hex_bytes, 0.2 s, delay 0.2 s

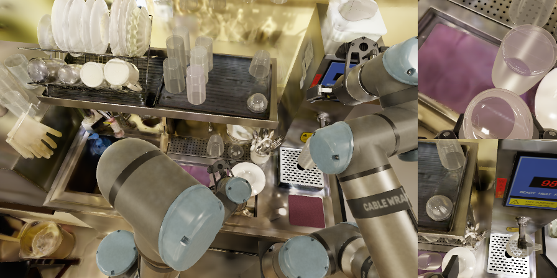R 328 538 465, 1 87 49, 100 0 -3, 88. L 43 988 389, -16 91 39, 93 0 37, 68. Camera 1090, 1 85 53, 100 -1 0

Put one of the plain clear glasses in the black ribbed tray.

80080080080080080000083F800776800800800B0A
